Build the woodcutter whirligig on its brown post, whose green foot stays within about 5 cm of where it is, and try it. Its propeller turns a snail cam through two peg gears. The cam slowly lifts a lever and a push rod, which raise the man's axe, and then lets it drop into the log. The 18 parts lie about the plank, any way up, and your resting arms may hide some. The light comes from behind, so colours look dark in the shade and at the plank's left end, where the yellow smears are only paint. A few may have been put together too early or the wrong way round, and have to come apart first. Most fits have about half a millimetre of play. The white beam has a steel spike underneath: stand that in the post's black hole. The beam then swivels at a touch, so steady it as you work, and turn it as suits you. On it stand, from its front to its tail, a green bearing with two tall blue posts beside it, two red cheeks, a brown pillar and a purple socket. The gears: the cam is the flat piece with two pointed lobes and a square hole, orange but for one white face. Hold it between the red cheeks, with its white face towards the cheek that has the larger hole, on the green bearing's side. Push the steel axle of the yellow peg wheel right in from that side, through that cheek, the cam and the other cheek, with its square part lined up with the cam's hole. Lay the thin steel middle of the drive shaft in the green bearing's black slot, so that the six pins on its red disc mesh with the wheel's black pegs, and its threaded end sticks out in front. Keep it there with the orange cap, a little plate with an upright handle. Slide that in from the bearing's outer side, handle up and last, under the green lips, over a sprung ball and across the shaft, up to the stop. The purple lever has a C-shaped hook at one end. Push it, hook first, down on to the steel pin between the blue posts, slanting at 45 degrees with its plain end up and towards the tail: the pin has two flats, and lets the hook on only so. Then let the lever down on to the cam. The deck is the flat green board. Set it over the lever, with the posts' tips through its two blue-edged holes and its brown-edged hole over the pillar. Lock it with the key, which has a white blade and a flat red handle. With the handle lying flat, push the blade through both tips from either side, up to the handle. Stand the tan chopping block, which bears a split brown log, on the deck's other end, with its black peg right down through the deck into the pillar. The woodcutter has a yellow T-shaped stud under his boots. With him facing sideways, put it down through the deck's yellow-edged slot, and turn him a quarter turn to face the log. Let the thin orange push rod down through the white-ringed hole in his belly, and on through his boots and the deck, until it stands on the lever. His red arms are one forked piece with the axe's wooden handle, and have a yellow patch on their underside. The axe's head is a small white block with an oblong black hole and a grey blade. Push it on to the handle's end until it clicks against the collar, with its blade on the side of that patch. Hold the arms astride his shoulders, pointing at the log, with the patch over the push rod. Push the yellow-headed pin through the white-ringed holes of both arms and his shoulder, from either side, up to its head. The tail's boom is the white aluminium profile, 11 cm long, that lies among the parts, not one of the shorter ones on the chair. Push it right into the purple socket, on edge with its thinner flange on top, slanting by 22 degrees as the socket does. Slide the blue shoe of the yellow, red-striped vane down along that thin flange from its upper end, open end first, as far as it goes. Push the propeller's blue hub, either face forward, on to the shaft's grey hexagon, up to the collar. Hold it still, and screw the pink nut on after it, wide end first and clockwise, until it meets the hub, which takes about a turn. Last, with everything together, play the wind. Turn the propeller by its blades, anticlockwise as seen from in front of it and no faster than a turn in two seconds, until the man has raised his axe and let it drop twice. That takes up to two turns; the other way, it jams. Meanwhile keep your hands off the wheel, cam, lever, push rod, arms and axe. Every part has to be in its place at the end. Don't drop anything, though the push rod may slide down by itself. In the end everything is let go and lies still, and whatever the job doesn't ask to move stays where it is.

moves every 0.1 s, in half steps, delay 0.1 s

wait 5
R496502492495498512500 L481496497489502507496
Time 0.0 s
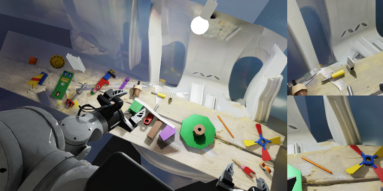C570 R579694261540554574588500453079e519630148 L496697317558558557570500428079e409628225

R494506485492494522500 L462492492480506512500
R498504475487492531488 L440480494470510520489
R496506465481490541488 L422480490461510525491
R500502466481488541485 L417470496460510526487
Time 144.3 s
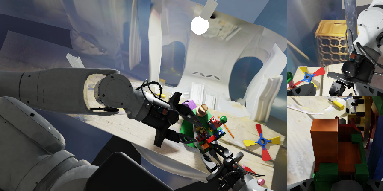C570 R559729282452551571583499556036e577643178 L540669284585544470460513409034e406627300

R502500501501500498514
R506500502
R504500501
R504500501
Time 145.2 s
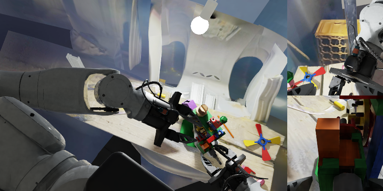C570 R561726279452551571583499556050e579640176 L540669284585544470460514409034e406627300

R546432479479502488483
R550418503464502478486 L499500502
R573444535465502473485
R599492549465502470492
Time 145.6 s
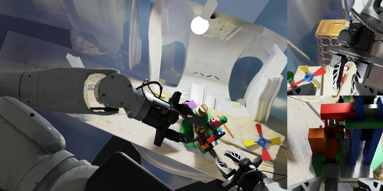C570 R570715275459569560584502554032e587629172 L540669284585544470460514409034e406627300

R607528556465504473495 L498502499502500501500
R603538561468504476500
R580562554467504475500
R560578553465506473500
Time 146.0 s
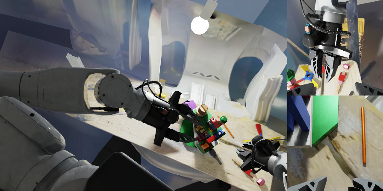C570 R590723283476589538585501552025e590634187 L540670285584544470461514409034e406627300

R522570539473504483500
R502554528482502487500
R498528512490500494500
R498508506
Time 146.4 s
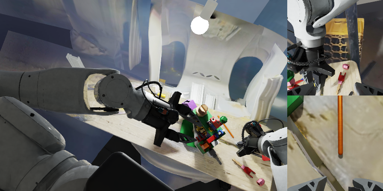C570 R594736289487597522586500551025e588640205 L540669284584544470460514409034e406627300

R506498502
R504500501
hold
hold
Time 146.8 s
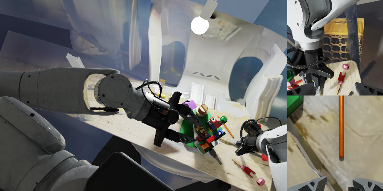C570 R594736289488597521586500551025e588640207 L540669284584544470460514409034e406627300

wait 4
R493512515
R487524528503500500500
R485522527
R490520518
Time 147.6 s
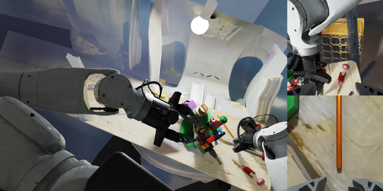C570 R593739293488597522586499551025e586642210 L540669284584544470460514409034e406627300

R493520515
R491518514
R495514509
R498512506
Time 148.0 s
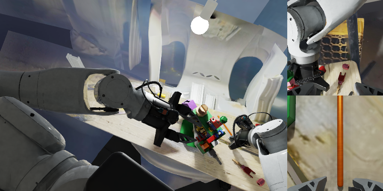C570 R591743296488597523586499551025e584643214 L540669284584544470460514409034e406627300

R499512504
R499512504
R499512504
R500512503
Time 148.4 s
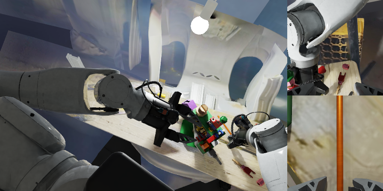C570 R591745297488597523586499551025e583644216 L540669284584544470460514409034e406627300

R500508500
hold
R500500500500500500475
R500500500500500500475
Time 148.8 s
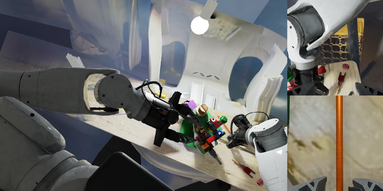C570 R591746297488597523586499551019e582644217 L540669284584544470460514409034e406627300

R500502500500500500488
hold
hold
hold
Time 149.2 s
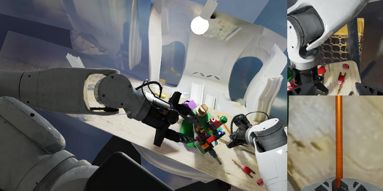C570 R591746297488597523586499551005e582644217 L540669284584544470460514409034e407627300

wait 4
R500486497 L504502498
R498472499 L509506495
R502448491504498501496 L516508490
R504432485507496504496 L520512488
R518426457519488508496 L523510488500500500495
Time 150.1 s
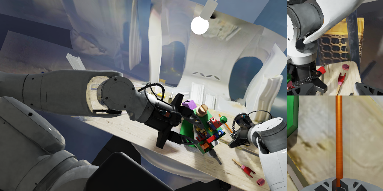C570 R591739296487596524585499552005e585642211 L542670283584545470460515409034e408630299

R524428437534478513496 L522510490500500500495
R535434412537478512496 L522512490497500500495
R530432411535478511496 L522514487
R517426418538476511496 L522512487
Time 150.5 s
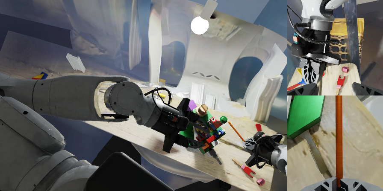C570 R595724285473586543577492564005e592633190 L547673281584545470460514409029e412635298

R505422423541476511496 L522510487
R482420435541478511496 L522512490500500500494
R463418445542478509496 L523512488500500500495
R443420460542480509496 L523512488500498500495
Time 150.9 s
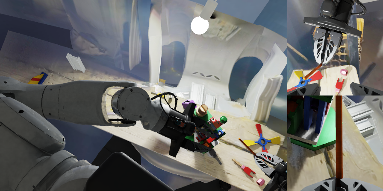C570 R593706273458566562566475571005e594619173 L551675278584545470460514409025e416639297

R435422466540482508496 L522512487
R444442477530486507496 L516510490
R460460479519490505496 L512508495
R481480492509496502496 L507504498
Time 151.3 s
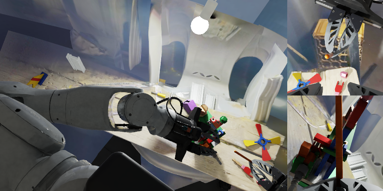C570 R583692268447546572560460570005e595609166 L554676276584545470461514409022e419643296

R494494495 L503504500
hold
Re495506496
Re495508496
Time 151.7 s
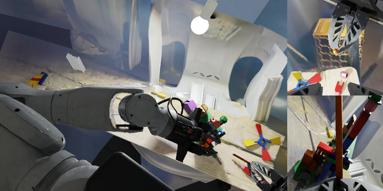C570 R581690267446544572559459569005e595607166 L555677276584545470461514409022e420643296

hold
hold
hold
hold
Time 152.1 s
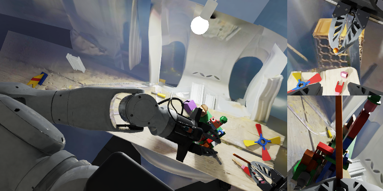C570 R581690267446544572559459569005e594608165 L555677276584545471461514409022e421644295

L519496490
L535492483
L533490483497502500500
L527498489
L525502489
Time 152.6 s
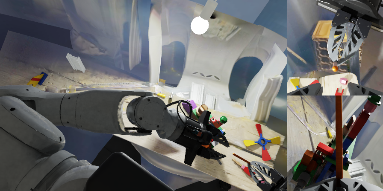C570 R581690267446544572559459569005e594608165 L561676273584544470460514409022e426647295

L522502490
L516502493
L514504496
L511506496
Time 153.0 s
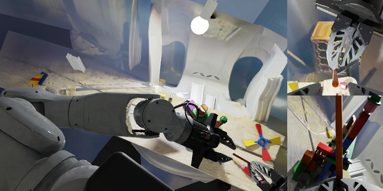C570 R581690267446544572559459569005e594608165 L565676271584544469460513409022e430649294

L511506496
L511508496
L511506496
L506504500
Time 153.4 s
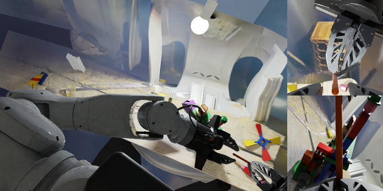C570 R581690267446544572559459569005e594608165 L567677270584544469460513409022e432650294

hold
L499502502500500500478
L499502502500500500478
L499502502500500500490
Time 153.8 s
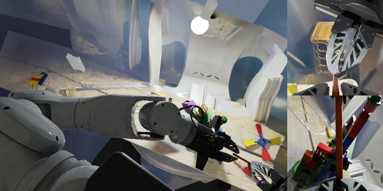C570 R581690267446544572559459569005e594608165 L568677270584544469460513409008e433651294

L499502502500500500495
L499502502500500500495
L497502500500500500495
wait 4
R500500500500500500516
R500500500500500500516
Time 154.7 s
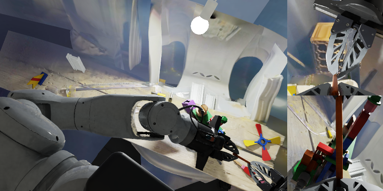C570 R581690267446544572559459569007e594608165 L567677270584544469460513409006e433651294

R500500500500500500512
hold
hold
hold
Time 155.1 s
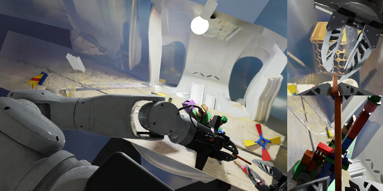C570 R581690267446544572559459569020e594608165 L567678270584544469460513409006e432650295

hold
R501498498 L484490516506506508495
R504498495 L467482533514512514495
R506496492 L450466560526520519495
R508494491 L434460573529526524495
R510494488 L437452588532528527495
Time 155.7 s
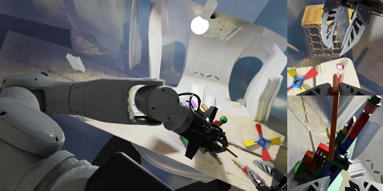C570 R581689266446544572559459569020e595607165 L558675277573559466448517416006e432643304

R510494488 L443452590532530527495
R511494491 L456454599532532527495
R511494491 L465458607531532529495
R512494489 L493466596528534532495
